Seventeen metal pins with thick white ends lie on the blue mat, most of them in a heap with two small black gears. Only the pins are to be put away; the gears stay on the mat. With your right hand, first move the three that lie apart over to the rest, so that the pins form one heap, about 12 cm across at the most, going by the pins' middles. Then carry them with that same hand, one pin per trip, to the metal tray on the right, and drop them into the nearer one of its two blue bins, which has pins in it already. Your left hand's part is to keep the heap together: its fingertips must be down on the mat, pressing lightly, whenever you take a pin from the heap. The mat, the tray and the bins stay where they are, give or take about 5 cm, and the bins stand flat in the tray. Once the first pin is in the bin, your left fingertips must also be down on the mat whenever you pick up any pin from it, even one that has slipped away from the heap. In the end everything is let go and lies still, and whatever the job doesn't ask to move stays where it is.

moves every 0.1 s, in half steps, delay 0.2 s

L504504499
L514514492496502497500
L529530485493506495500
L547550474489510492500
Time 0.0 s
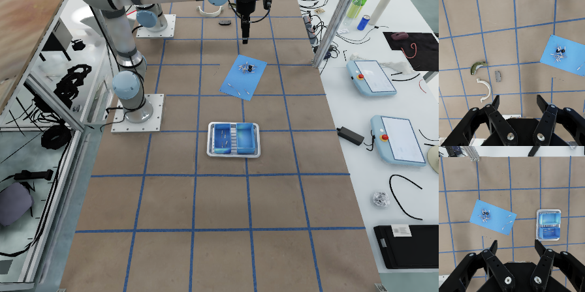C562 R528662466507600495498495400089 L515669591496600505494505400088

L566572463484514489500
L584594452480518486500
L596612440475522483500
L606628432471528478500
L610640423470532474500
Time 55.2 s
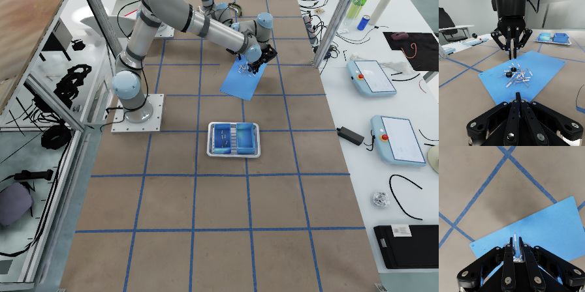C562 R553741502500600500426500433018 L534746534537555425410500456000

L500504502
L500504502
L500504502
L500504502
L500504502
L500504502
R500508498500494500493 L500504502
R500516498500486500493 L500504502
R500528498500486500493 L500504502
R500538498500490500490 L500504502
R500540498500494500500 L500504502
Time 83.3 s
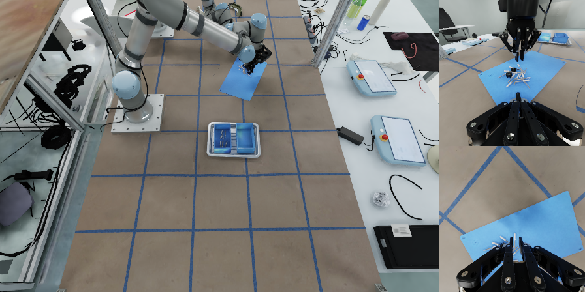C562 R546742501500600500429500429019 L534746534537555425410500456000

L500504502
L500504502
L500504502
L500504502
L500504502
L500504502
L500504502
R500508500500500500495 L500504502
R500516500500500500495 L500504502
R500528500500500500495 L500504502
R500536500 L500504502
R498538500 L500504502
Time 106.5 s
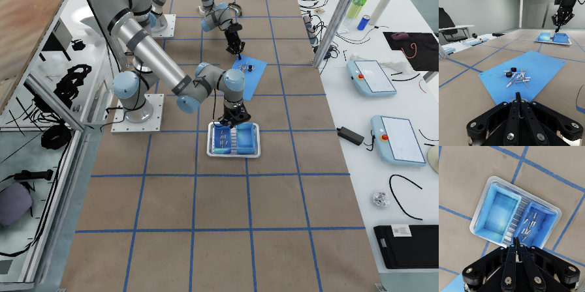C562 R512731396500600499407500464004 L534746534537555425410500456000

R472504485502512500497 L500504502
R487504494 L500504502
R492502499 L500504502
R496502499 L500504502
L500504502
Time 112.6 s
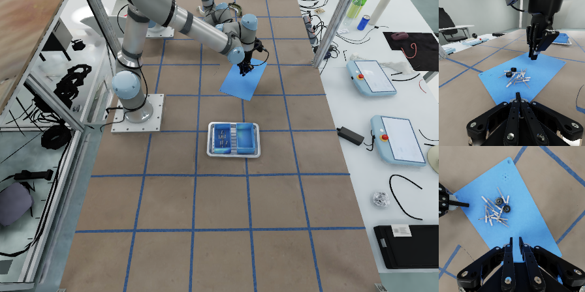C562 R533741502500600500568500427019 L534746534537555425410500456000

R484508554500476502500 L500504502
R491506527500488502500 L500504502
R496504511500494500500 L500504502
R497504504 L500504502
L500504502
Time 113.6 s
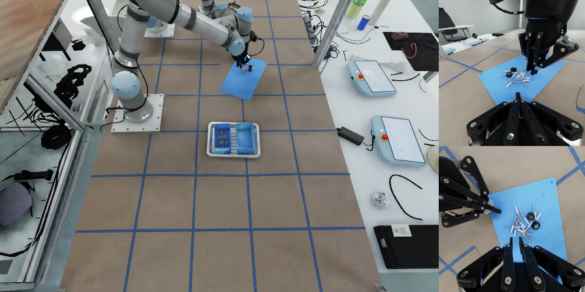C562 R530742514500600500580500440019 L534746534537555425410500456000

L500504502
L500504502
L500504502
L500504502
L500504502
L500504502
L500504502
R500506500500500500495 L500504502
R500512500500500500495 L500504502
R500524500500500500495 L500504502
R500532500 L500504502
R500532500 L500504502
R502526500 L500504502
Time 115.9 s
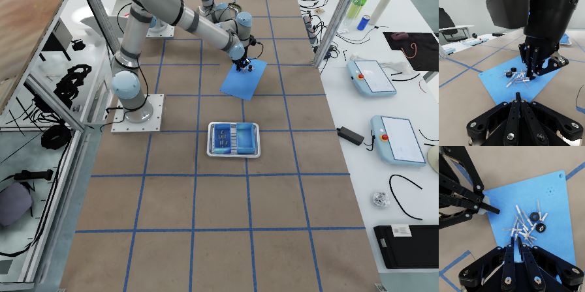C562 R530748514500600500580500440009 L534746534537555425410500456000

L500504502
L500504502
L500504502
L500504502
L500504502
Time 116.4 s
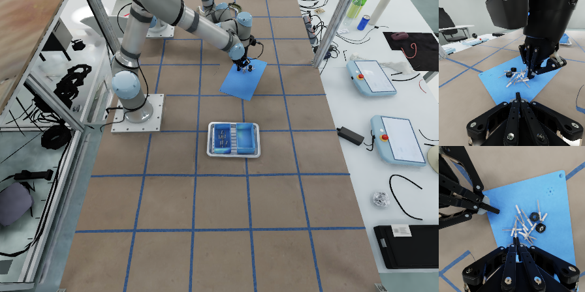C562 R530748514500600500580500440004 L534746534537555425410500456000

L500504502
L500504502
R500498500 L500504502
R500490500 L500504502
R500482500 L500504502
R500470500 L500504502
R500458500 L500504502
R500452500 L500504502
R500448500 L500504502
R500448500 L500504502
R500450500 L500504502
R498462500 L500504502
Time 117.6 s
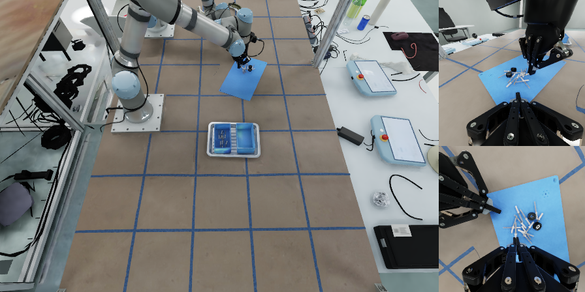C562 R530743514500600500580500440004 L534746534537555425410500456000

R498474500 L500504502
R498484500 L500504502
R500490500 L500504502
R500492500 L500504502
R500494500 L500504502
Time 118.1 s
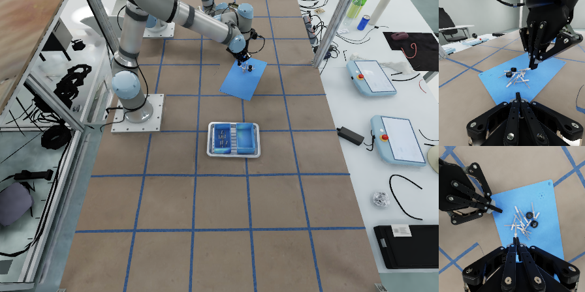C562 R530738514500600500580500440004 L534746534537555425410500456000

L500504502
L500504502
L500504502
L500504502
L500504502
L500504502
L500504502
R504500491500504500497 L500504502
R511498463500516500497 L500504502
R520496422500534500497 L500504502
R530494369500556500497 L500504502
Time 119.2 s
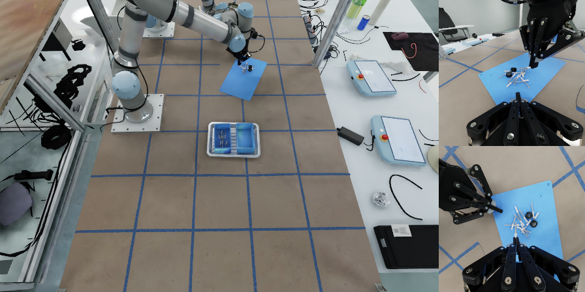C562 R531737513500600500580500440004 L534746534537555425410500456000

R536490315500580500497 L500504502
R535488266500600500497 L500504502
R528486227500620500497 L500504502
R516490279500598500497 L500504502
R502490258500608500497 L500504502
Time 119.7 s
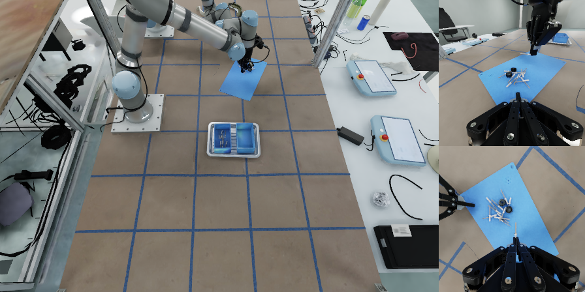C562 R535736493500600500557500418004 L534746534537555425410500456000

R483488241500620502497 L500504502
R481492291500596502497 L500504502
R464490266500612502497 L500504502
R444492252500622500497 L500504502
R449494302500598500497 L500504502
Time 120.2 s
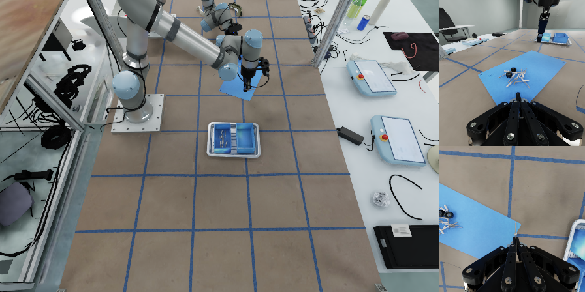C562 R536734456500600500504500400004 L534746534537555425410500456000

R432494286500610500497 L500504502
R414496283500618500497 L500504502
R395496275500628500497 L500504502
R382498281500630500497 L500504502
R378498301500624500497 L500504502
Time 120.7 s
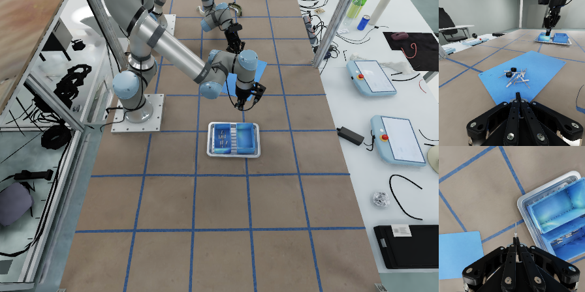C562 R526732419500600500443500418004 L534746534537555425410500456000

R384500332500610500497 L500504502
R400500368500592500497 L500504502
R424502407500568500497 L500504502
R450502440500544500497 L500504502
R470502466500526500497 L500504502
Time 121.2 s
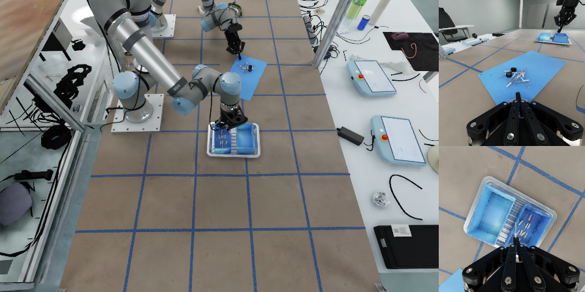C562 R509732393500600500407500463004 L534746534537555425410500456000

R485502483500512500497 L500504502
R491502492 L500504502
R496502497 L500504502
L500504502
L500504502
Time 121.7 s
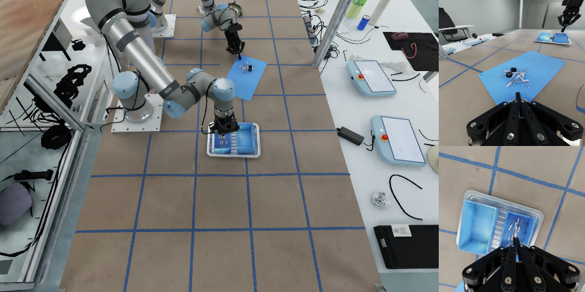C562 R506732389500600500404500473004 L534746534537555425410500456000

L500504502
L500504502
L500504502
L500504502
L500504502
L500504502
L500504502
R500512500 L500504502
R500522500 L500504502
R500532500 L500504502
R500536500 L500504502
R500536500 L500504502
R500532500 L500504502
R500526500500500500515 L500504502
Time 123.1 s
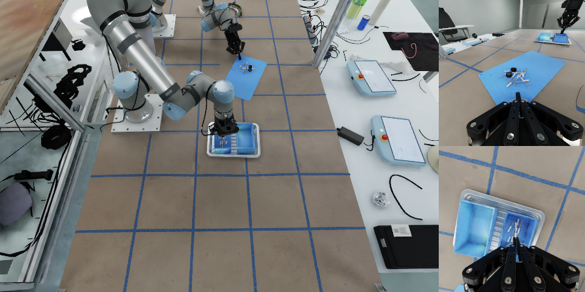C562 R506736389500600500404500473004 L534746534537555425410500456000

R500520500500500500515 L500504502
R500502500500500500515 L500504502
R500484500500500500515 L500504502
R500470500 L500504502
R500458500 L500504502
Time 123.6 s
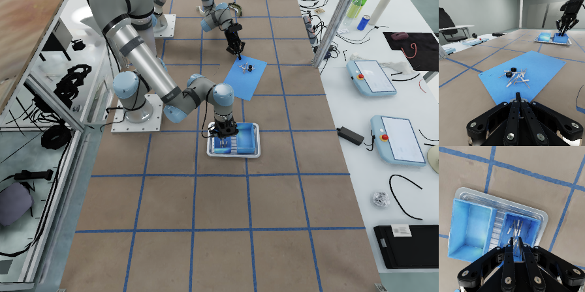C562 R506739389500600500404500473019 L534746534537555425410500456000

R502452498 L500504502
R502462498 L500504502
R502474498 L500504502
R500484498 L500504502
R500490500 L500504502
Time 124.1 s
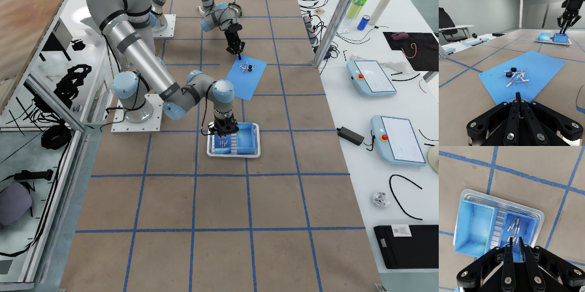C562 R506734389500600500404500473019 L534746534537555425410500456000

R500494500 L500504502
R502494500 L500504502
R502496500 L500504502
R502496500 L500504502
R502496498 L500504502
R502496498 L500504502
R502496498 L500504502
L500504502
L500504502
R509498508500496500500 L500504502
R527498529500482500500 L500504502
R557502567500460500500 L500504502
R589506614500434500500 L500504502
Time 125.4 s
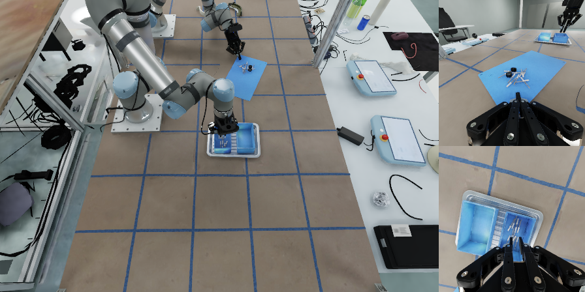C562 R506732389500600500404500473019 L534746534537555425410500456000

R618510668500408500500 L500504502
R636514722500384500500 L500504502
R608512689500404502500 L500504502
R608516729500390502500 L500504502
R602522773500378502500 L500504502
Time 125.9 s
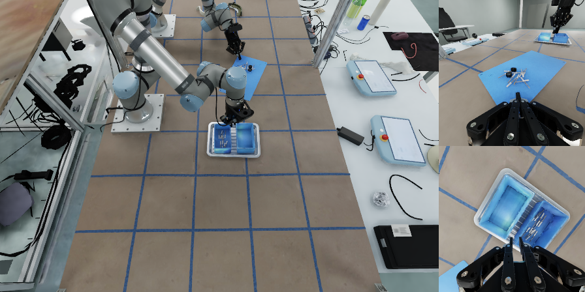C562 R522733410500600500423500436019 L534746534537555425410500456000

R578518726500402500500 L500504502
R570524773500386500500 L500504502
R546520706500416500500 L500504502
R535524754500400500500 L500504502
R517528796500388500500 L500504502
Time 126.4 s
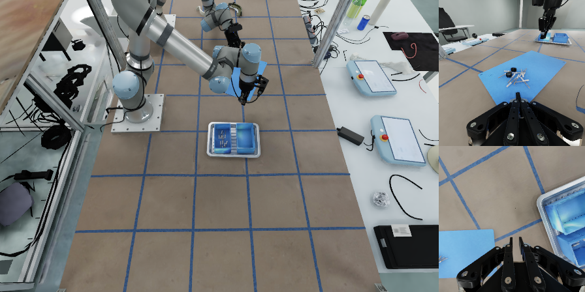C562 R534735442500600500464500407019 L534746534537555425410500456000

R508524745500408500500 L500504502
R491528773500400502500 L500504502
R486522699500428502500 L500504502
R472524719500420502500 L500504502
R459526722500420500500 L500504502
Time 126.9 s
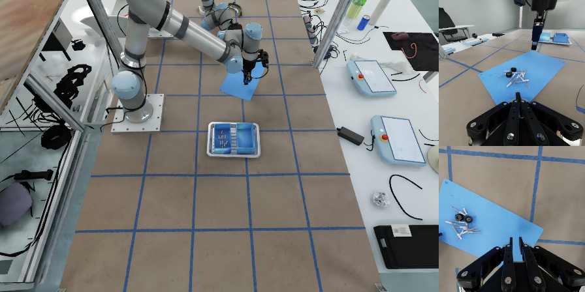C562 R537738484500600500518500402019 L534746534537555425410500456000

R450526715500422500500 L500504502
R453522678500436500500 L500504502
R463516621500456500500 L500504502
R476512573500474500500 L500504502
R487508538498486500500 L500504502
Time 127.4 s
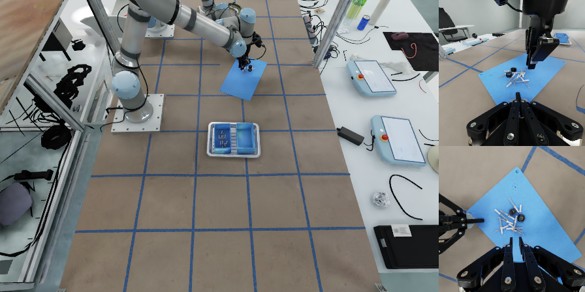C562 R532741511500600500550500414019 L534746534537555425410500456000

R492506519498494500500 L500504502
R496506509 L500504502
R497504506 L500504502
R498504502 L500504502
R498504502 L500504502
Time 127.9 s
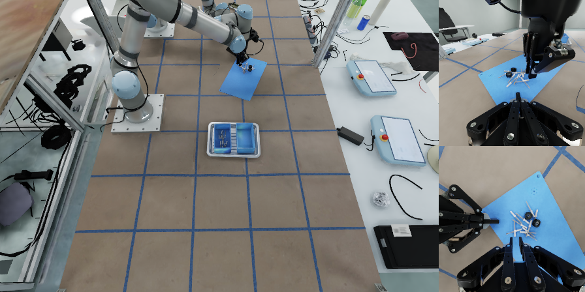C562 R530742518500600500557500418019 L534746534537555425410500456000

R498504502 L500504502
R498504502 L500504502
R498504502 L500504502
R498504502 L500504502
L500504502
L500504502
L500504502
L500504502
L500504502
R500506498500498500493 L500504502
R500510498500498500493 L500504502
R500520498500498500493 L500504502
R502528498 L500504502
R502524498 L500504502
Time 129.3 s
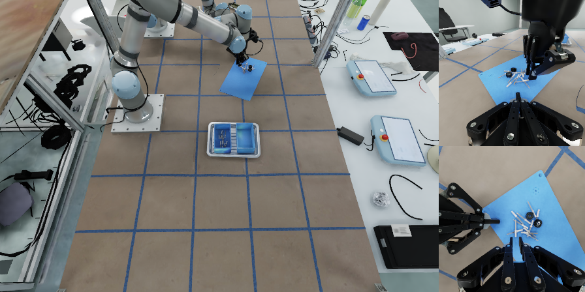C562 R530743518500600500558499418012 L534746534537555425410500456000

R502522500 L500504502
R502516500 L500504502
R500512498 L500504502
R500508498 L500504502
R500504498 L500504502
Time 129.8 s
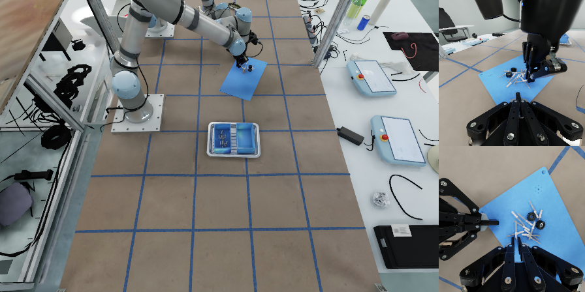C562 R530746518500600500558499419012 L534746534537555425410500456000

L500504502
R502500498500500500489 L500504502
R502500498500500500489 L500504502
R502500500500500500489 L500504502
L500504502
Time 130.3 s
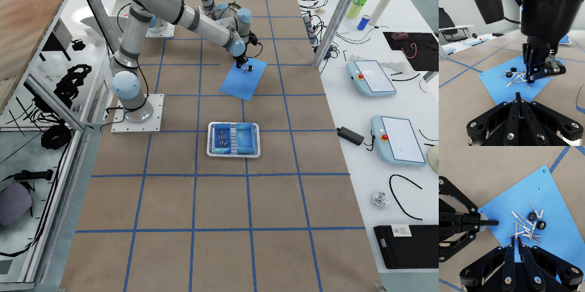C562 R530747518500600500558499419011 L534746534537555425410500456000

R502490500 L500504502
R502482500 L500504502
R502470500 L500504502
R502458500 L500504502
R502450500 L500504502
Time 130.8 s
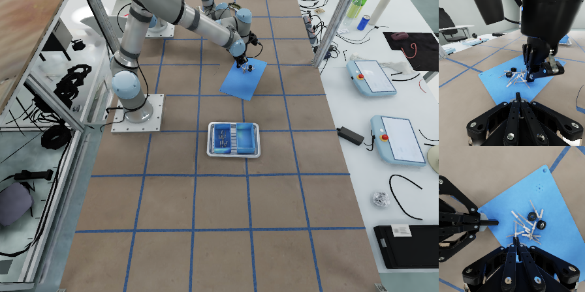C562 R530747518500600499558500419004 L534746534537555425410500456000

R502446500 L500504502
R502444500 L500504502
R502456500 L500504502
R502466500 L500504502
R502478500 L500504502
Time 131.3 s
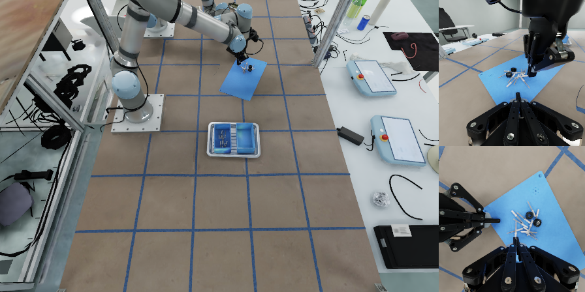C562 R530740518500600499558500419004 L534746534537555425410500456000

R502486500 L500504502
R502490500 L500504502
R504492501 L500504502
R504492501 L500504502
R502494500 L500504502
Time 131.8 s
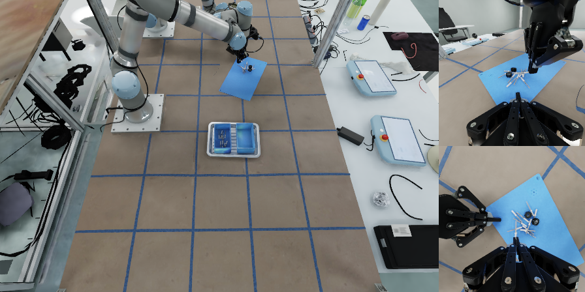C562 R530738518500600499558500419004 L534746534537555425410500456000

L500504502
L500504502
L500504502
L500504502
L500504502
L500504502
R505500485500506500497 L500504502
R516496444500522500497 L500504502
R530492379500546500497 L500504502
R538488304500574500497 L500504502
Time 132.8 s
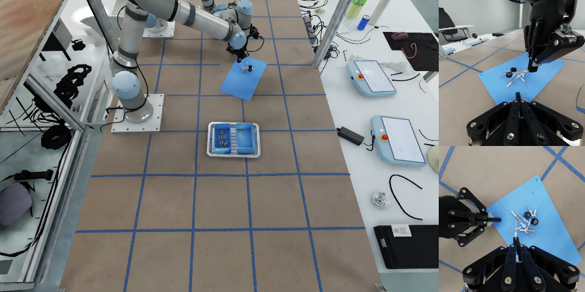C562 R530737518500600500558499418004 L534746534537555425410500456000

R539482231502602500497 L500504502
R528486271502588500497 L500504502
R513484230502606500497 L500504502
R502488299500580500497 L500504502
R485488251500602500497 L500504502
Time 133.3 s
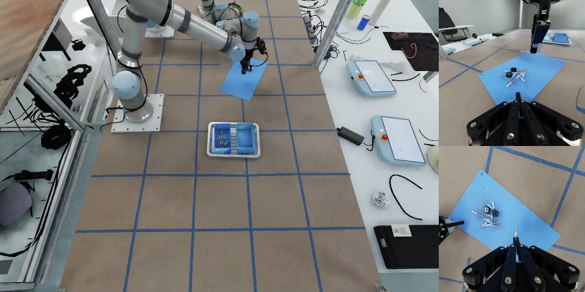C562 R536735486500600500519500402004 L534746534537555425410500456000

R460486210500622500497 L500504502
R461490259500602500497 L500504502
R432490229500618500497 L500504502
R442494304500588500497 L500504502
R416494281500604500497 L500504502
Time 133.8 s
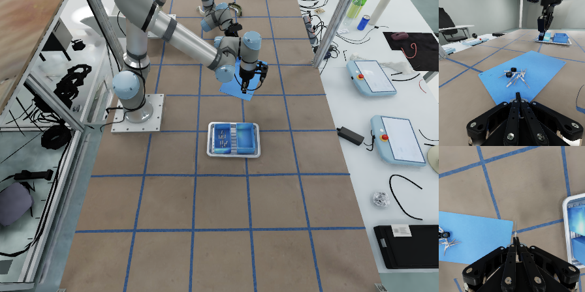C562 R533733448500600500466500406004 L534746534537555425410500456000

R394496271500614500497 L500504502
R410498317500594500497 L500504502
R393500318500600500497 L500504502
R390502335500596500497 L500504502
R393502354500590500497 L500504502
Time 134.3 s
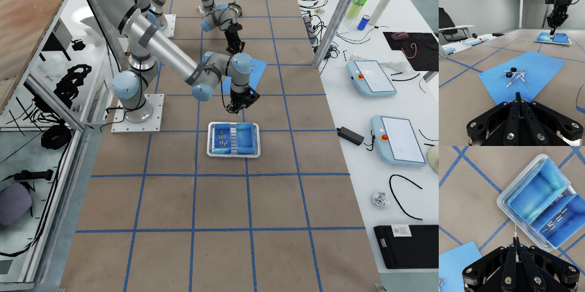C562 R520732416500600500423499437004 L534746534537555425410500456000

R409502386500574500497 L500504502
R436502425500550500497 L500504502
R461502456500530500497 L500504502
R480502478500516498497 L500504502
R492502490500508498497 L500504502
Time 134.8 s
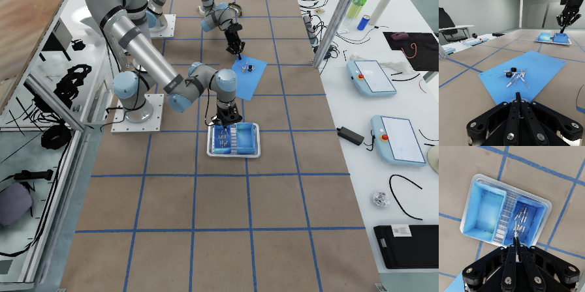C562 R507732398499600499404499471004 L534746534537555425410500456000

R496502497 L500504502
L500504502
L500504502
L500504502
L500504502
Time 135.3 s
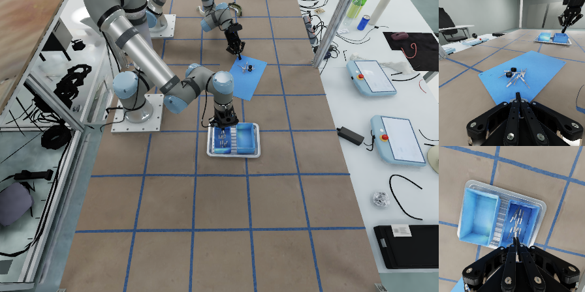C562 R506732397500600500403500474004 L534746534537555425410500456000

L500504502
L500504502
L500504502
L500504502
L500504502
R500512498 L500504502
R500522498 L500504502
R500532500 L500504502
R498536500 L500504502
R498536500 L500504502
R498532500 L500504502
R500528500502498502515 L500504502
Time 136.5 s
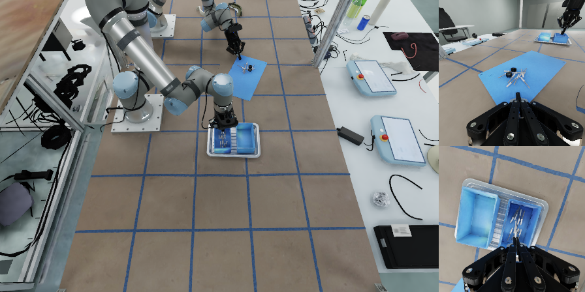C562 R506736397500600500403500474004 L534746534537555425410500456000

R500522500502498502515 L500504502
R500504500500500502515 L500504502
R500486500500500500515 L500504502
R500470500 L500504502
R500458500 L500504502
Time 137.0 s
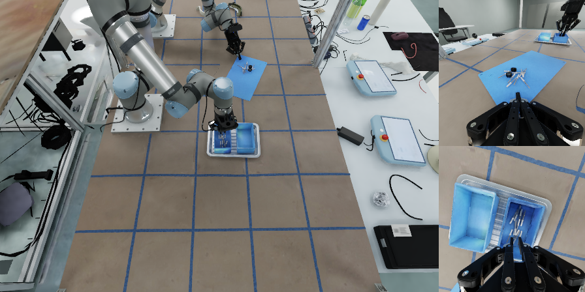C562 R506739397500600500404500474017 L534746534537555425410500456000

R500454500 L500504502
R502464500 L500504502
R502474500 L500504502
R502484500 L500504502
R502492500 L500504502
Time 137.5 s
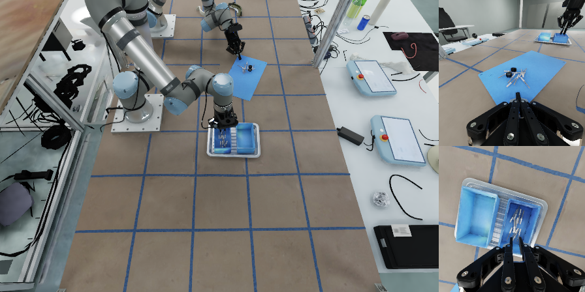C562 R505733397500600500404500474018 L534746534537555425410500456000

R502494500 L500504502
R500496500 L500504502
R500498500 L500504502
R500498498 L500504502
L500504502
L500504502
L500504502
L500504502
L500504502
R509498508500498500500 L500504502
R531498532500492500500 L500504502
R562500570500484500500 L500504502
R598504622500474502500 L500504502
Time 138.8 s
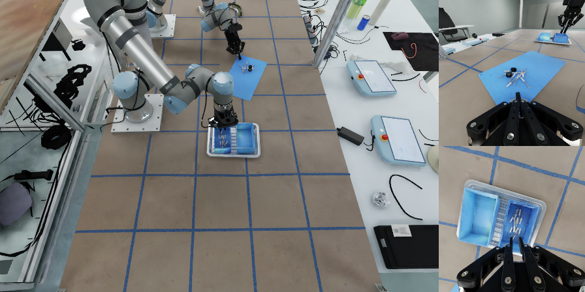C562 R506732397500600500404500474018 L534746534537555425410500456000

R628508676500464502500 L500504502
R648514737500456502500 L500504502
R618512701500464502500 L500504502
R616518745500458500500 L500504502
R580514685500470500500 L500504502
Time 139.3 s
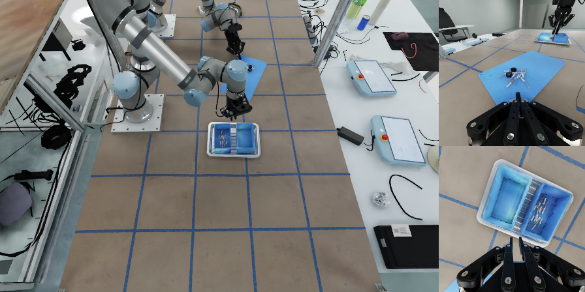C562 R523732420500600500409500458018 L534746534537555425410500456000

R580520740500464500500 L500504502
R570526794500458500500 L500504502
R552524747500464500500 L500504502
R538530794500460502500 L500504502
R519524719500470502500 L500504502
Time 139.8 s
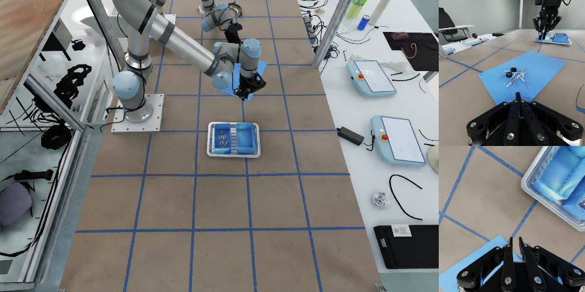C562 R536735455500600500419500441018 L534746534537555425410500456000

R504528757500466502500 L500504502
R486532778500464500500 L500504502
R483526727500470500500 L500504502
R468528732500470500500 L500504502
R460526706500474500500 L500504502
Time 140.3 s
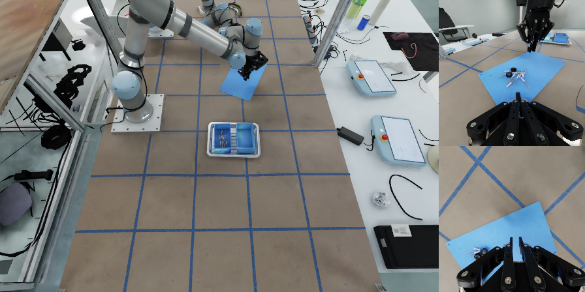C562 R538739493500600500431500428018 L534746534537555425410500456000

R461524670500480500500 L500504502
R470518621500486500500 L500504502
R478512573500492500500 L500504502
R488508541 L500504502
R492506519 L500504502
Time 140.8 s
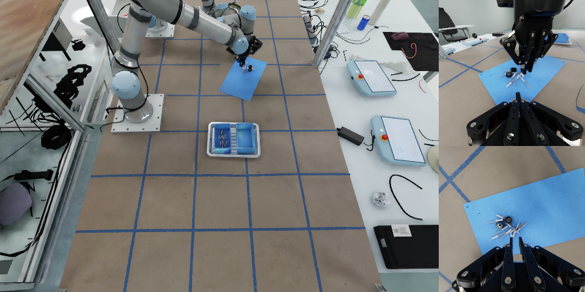C562 R534741519500600500439500421018 L534746534537555425410500456000

R496506509 L500504502
R497504506 L500504502
R497504504 L500504502
R498504502 L500504502
R498504502 L500504502
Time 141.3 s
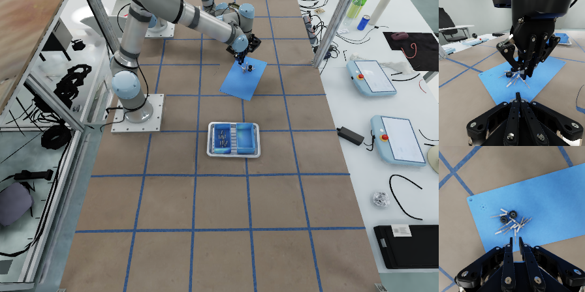C562 R533742521500600500440500420018 L534746534537555425410500456000

R498504502 L500504502
R498504502 L500504502
R498504502 L500504502
R498504502 L500504502
L500504502
L500504502
L500504502
L500504502
L500504502
L500504502
L500504502
R500506500500498500495 L500504502
R500514500500498500495 L500504502
R502524500500498500495 L500504502
R502534500 L500504502
R500532500 L500504502
R500528500 L500504502
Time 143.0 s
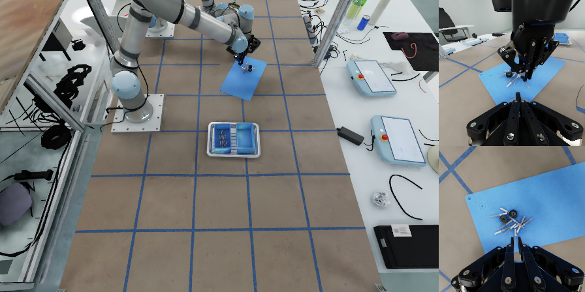C562 R533744521500600500440500420013 L534746534537555425410500456000

R500522500 L500504502
R500514500 L500504502
R500510500 L500504502
R500506500 L500504502
L500504502
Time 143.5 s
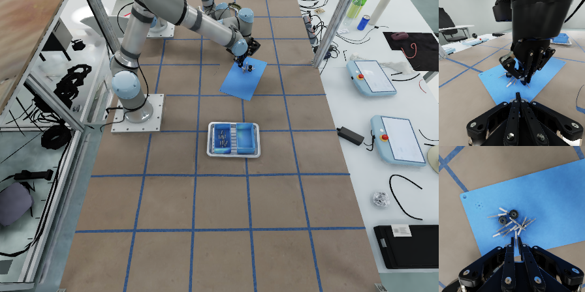C562 R533748521500600500440500420013 L534746534537555425410500456000

R500502500500500500488 L500504502
R500500500500500500488 L500504502
R500500500500500500488 L500504502
L500504502
L500504502
